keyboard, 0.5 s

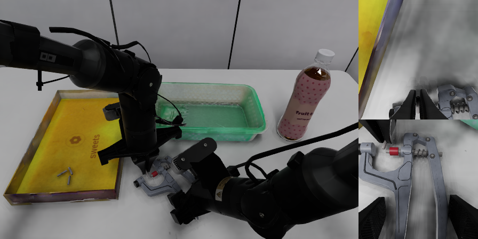R 21 430 258, -45 72 53, 77 0 64, 67. L -70 424 308, -1 100 -2, 89 2 45, 3. Camera 445, 1 68 73, 100 -1 0

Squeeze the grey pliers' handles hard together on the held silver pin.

R> a1 r17 s1 L> d5 r39 w10 i3 l2 x3
